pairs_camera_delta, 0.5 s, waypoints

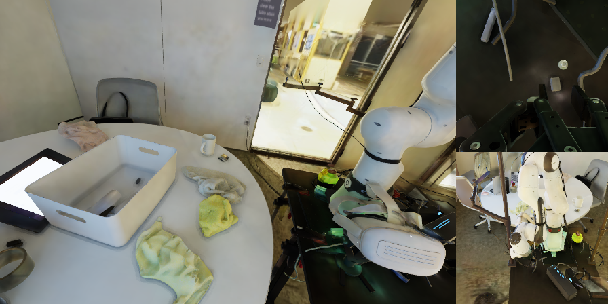R 662 340 538, -42 57 70, 68 -32 66, 33. Camera 594, 14 -84 -53

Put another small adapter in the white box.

position x=-11 y=+31 z=+34 rotation rx=+0.5 ry=-2.4 rz=-1.2 grip=-1
